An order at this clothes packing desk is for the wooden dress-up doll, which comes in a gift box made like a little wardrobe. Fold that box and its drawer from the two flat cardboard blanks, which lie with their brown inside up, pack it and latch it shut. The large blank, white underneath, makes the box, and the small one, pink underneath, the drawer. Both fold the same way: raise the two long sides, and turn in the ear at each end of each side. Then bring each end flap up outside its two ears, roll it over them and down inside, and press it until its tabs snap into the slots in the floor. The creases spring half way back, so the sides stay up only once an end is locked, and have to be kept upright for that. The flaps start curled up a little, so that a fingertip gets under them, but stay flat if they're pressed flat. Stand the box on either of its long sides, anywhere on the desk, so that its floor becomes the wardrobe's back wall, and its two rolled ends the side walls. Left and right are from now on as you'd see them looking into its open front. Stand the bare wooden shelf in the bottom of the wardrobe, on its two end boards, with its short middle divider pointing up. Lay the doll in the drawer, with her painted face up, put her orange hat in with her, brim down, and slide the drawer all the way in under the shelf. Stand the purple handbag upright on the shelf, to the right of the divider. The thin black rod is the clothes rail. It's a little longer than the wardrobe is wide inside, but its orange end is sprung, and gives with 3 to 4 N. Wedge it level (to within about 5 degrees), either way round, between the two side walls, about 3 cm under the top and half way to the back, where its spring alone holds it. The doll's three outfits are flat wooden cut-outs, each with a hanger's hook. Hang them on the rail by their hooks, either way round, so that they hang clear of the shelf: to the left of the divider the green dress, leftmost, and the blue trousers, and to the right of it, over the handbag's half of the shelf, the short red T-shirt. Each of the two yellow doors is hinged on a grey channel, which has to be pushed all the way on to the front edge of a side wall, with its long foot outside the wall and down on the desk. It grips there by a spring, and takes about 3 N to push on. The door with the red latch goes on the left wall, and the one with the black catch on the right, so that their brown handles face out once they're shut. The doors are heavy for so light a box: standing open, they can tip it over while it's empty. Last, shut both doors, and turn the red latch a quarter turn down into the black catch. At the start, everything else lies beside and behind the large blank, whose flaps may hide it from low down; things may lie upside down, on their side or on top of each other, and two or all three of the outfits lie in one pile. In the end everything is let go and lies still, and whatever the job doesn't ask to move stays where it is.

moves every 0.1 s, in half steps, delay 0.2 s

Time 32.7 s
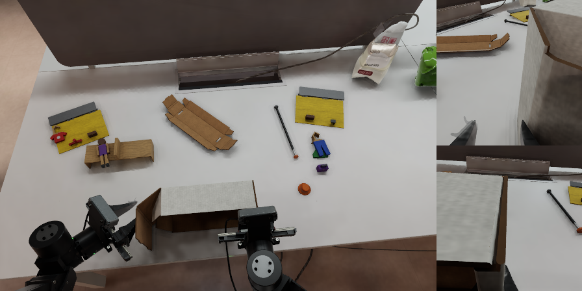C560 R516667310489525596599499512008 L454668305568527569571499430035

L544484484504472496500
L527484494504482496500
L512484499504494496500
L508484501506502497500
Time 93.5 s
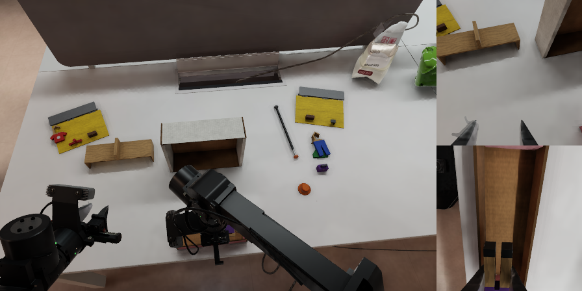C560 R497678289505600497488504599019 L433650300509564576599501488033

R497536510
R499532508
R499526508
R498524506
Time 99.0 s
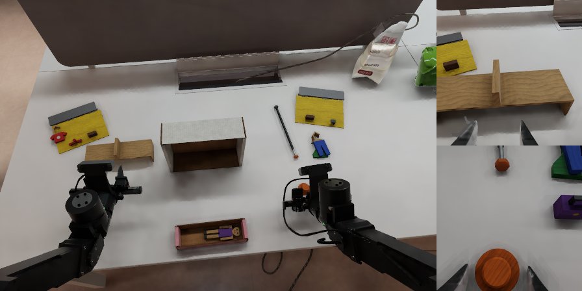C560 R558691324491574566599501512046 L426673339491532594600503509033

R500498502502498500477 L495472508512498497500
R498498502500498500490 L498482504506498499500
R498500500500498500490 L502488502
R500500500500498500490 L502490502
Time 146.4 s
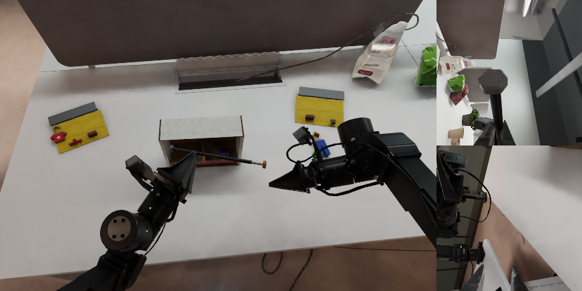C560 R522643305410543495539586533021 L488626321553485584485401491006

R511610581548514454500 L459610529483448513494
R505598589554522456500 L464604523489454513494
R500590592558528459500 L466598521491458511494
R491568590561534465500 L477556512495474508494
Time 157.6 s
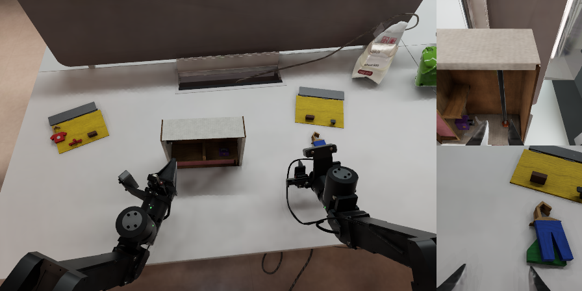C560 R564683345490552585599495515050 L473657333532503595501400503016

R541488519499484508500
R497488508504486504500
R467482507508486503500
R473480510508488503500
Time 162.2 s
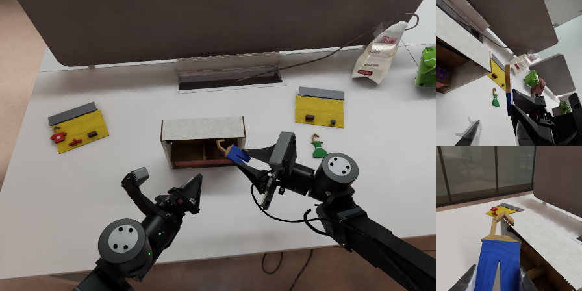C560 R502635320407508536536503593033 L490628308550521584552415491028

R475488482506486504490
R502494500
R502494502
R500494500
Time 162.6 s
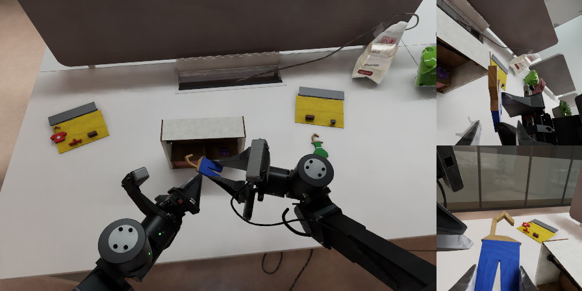C560 R490632312402502518518499598033 L490628308550521584552415491028

R500496498
hold
hold
hold
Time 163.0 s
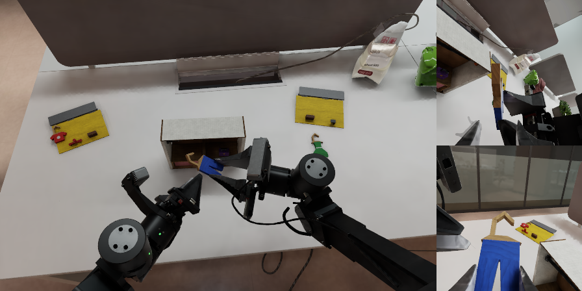C560 R490632312402502519519498598033 L490628308550521584552415491028

hold
L514508527498500500500
L528514552494500500500
L522514544
L514506523
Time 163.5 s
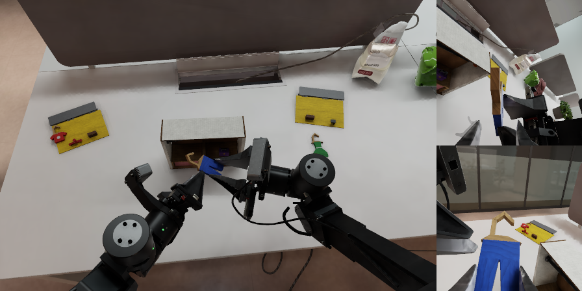C560 R490631312402501518518498598033 L492629311550522584552415492028

L507500509
L504500502
L502498500500500500471
L502498500500500500471
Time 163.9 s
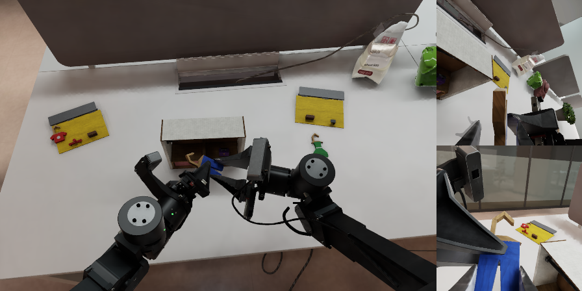C560 R490631312402501518518498598033 L494631316549524584552415494028

L502498500500500500485
L500502498500502500494
L500502498500500500494
L500500500500500500494
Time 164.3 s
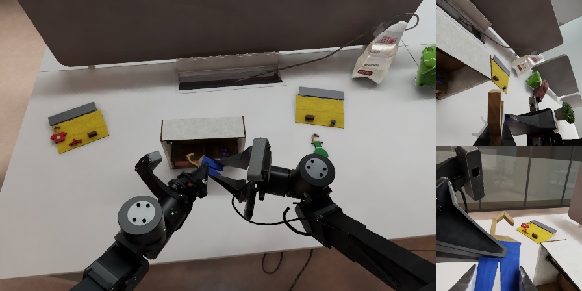C560 R490632312402501518518499598033 L494631316550524583552415494007

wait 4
R500498500500500500515
R500498500500500500515
R500500500500500500510
hold
hold
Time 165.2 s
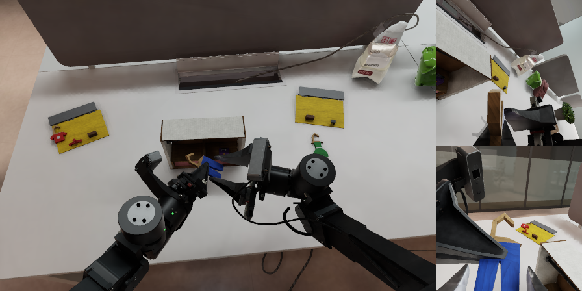C560 R490631312402501518518499598046 L494631316550524583552415494007

hold
R545506494500502498500
R590510485498504498500
R610528505494522498500 L490536523506490529494
R604546527488536497500 L480572547513480555494
R597566542480548494507 L473590558516476576494
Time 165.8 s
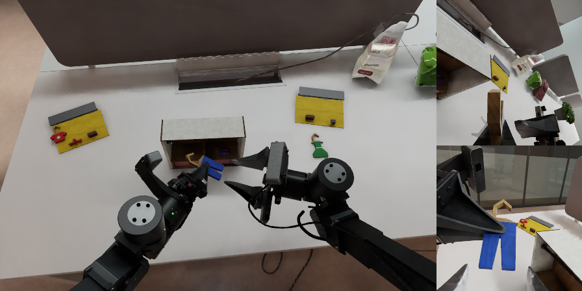C560 R501633311402503522522500598046 L494632317549525584554416494007

R600570552479556492507 L473580558517478580494
R602572555479558488507 L473572558515480580494
R604574555479558486500 L471574558511482581494
R604576553479556486506 L471574558505484581494
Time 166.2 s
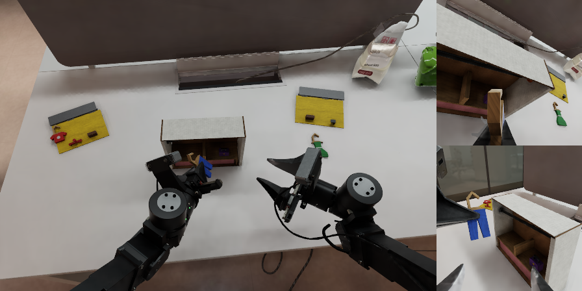C560 R521645319414510549550509586053 L488650327524536590585448498007

R604578551477556484500 L473574556503484583494
R606584551475556482506 L481542535504490552494
R608586549475556482500 L489510513502494524494
R608584549476556480505 L498486506504498504494
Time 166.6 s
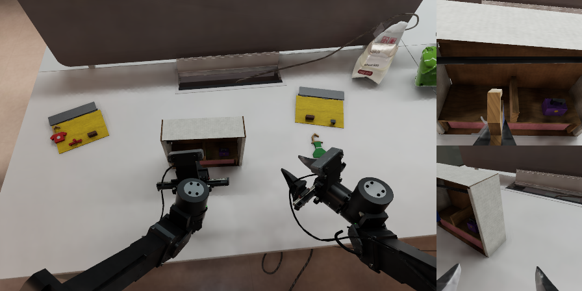C560 R541658330438525574578512561061 L482666337497539592600495505007

R608580551476554478500 L500488504
R608580549474554478505 L500494500
R611582545472554478500 L498494500
R570554524481534484500 L498494500
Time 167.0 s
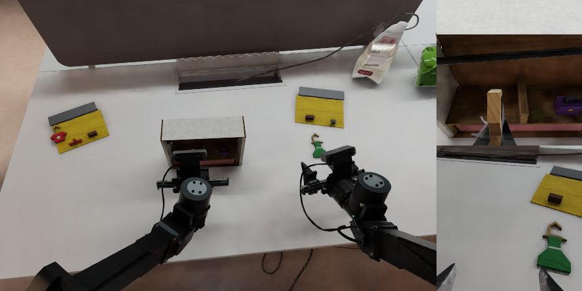C560 R562674340471543585595507529067 L481667338494539592600501506007

R530526504491514493500 L500494500
R504508498 L500494500
R502506500 L500494500
R502506500 L500496500
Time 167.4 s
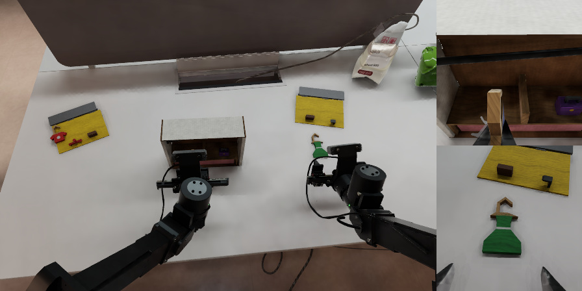C560 R574682344491553584599501510069 L481667338494538592600501506007

R502506500
R502506498
R502504500
hold
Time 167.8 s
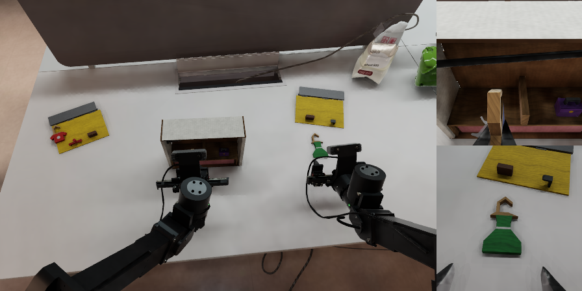C560 R574682344491553584599501510069 L481666338494538592600501506007

hold
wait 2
L498496522
L499492540
L499498542
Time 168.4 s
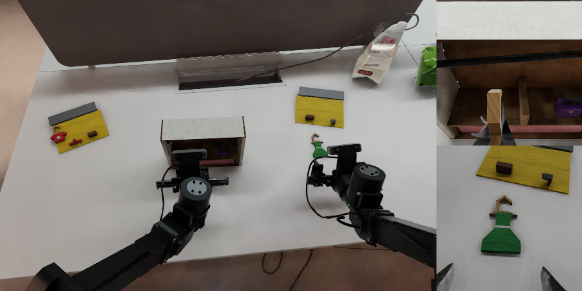C560 R575683344491554584599501510069 L481666339494538592600501506007

L495514534
L498518526
L503516516
L501514514
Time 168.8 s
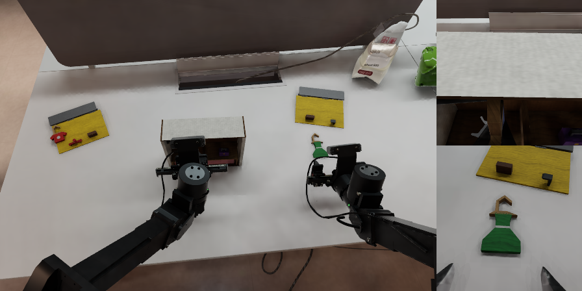C560 R575683344491554584599501510069 L480663346493536593600500508007

L501512516
L499510518
L499510514
L499516508
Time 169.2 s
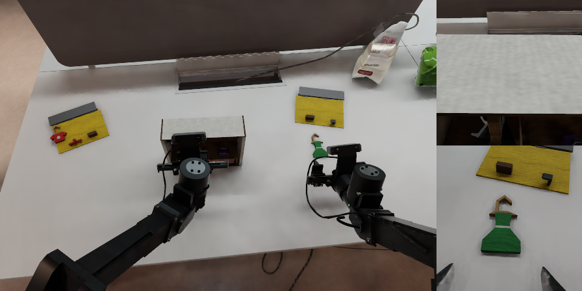C560 R575683344491554584599501510069 L480664349494537593600500507007

L500522504
L500524502
L500518502500500500514
L500514502500500500512
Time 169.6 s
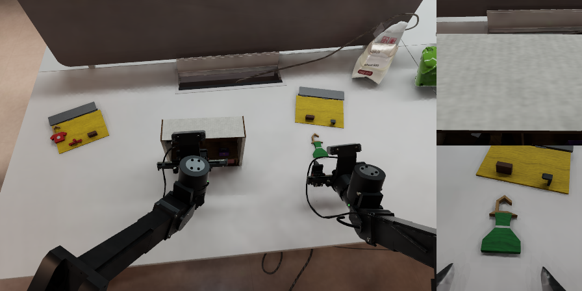C560 R575683344491554584599501510069 L480665350493538592600501507007

L500512502498500500508
L498512500
L498512500
L500514500
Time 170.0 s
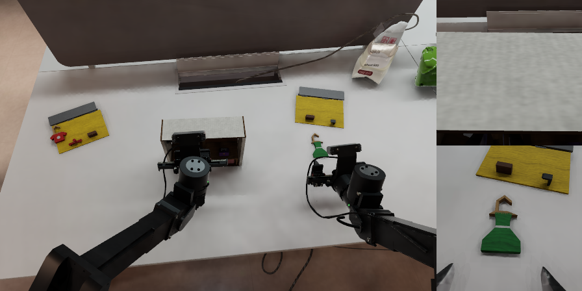C560 R575683344491554584599501510069 L480665350494537593600500507018

L498512500
L498508500
hold
hold
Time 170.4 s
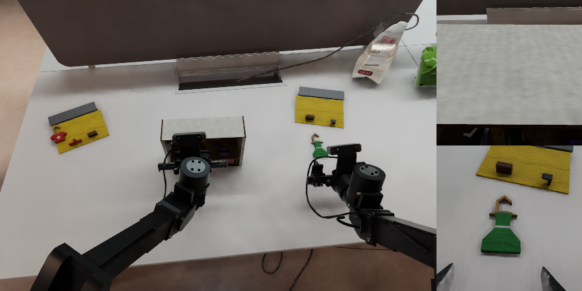C560 R575683344491554584599501510069 L480667350493537592600501507018

hold
R468474473508506519493 L503502460
R436448449517514540493 L505502420
R408428446525516558488 L511486419505500486500
R405422456529516567491 L511470439510498471500
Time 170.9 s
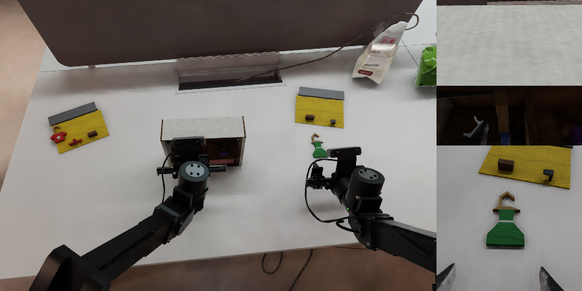C560 R571682340490552585599506508065 L479670345493540591600502506018

R405434464526516574487 L506466472514494449500
R402438472524514578491 L504464494514494433500
R399446484521510580487 L510460505514496423500
R400452492519506580491 L511458507513498421500
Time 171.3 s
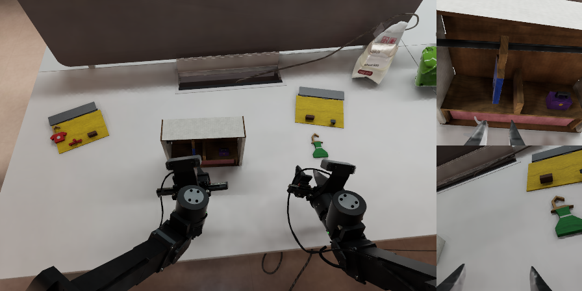C560 R553671333482536591592538503051 L482668335498538593599487507018

R401466504515502582488 L511460507511500419500
R401468512513500581492 L512460505509502418500
R398474522511496581488 L512458503509504420504
R397478528509494581492 L510458503507504420500
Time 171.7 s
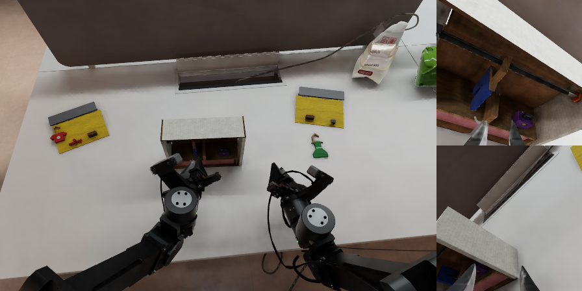C560 R530661332472513595560580507033 L485662336513529595578438508018

R399488536507492583489 L512458503505508420500
R398492542505488583492 L512458503505510420500
R440494525504492552500 L512462503503512420500
R481492506502496524500 L512466503500514422500
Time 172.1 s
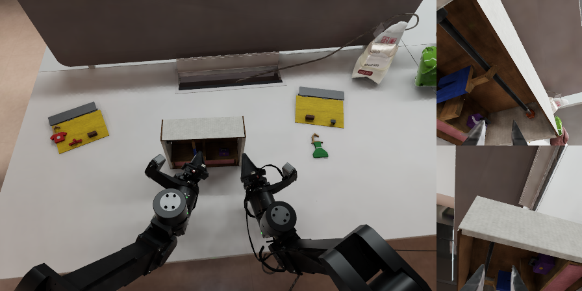C560 R509658338467493594514598512019 L487655337526516595540408505021

R502490500501500508500 L508476501500510450500
R502492500 L504484498502506478500
R500494498 L502492498502502494500
R500496498 L500496498
